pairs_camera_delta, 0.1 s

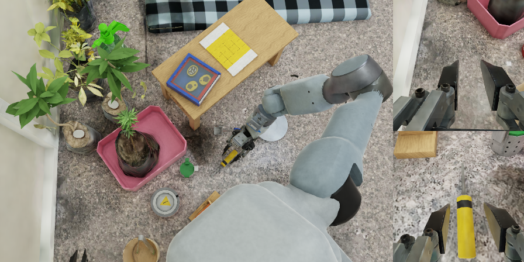R 114 99 1416, -50 67 56, -71 -68 18, 39. L -339 356 1133, -7 -50 86, 100 -9 3, 23. Camera 1436, 0 -25 -97

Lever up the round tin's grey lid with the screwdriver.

R: position x=+1 y=+4 z=+10 rotation rx=-0.2 ry=+0.2 rz=+0.1 grip=-1 | L: position x=+0 y=+0 z=+0 grip=+1
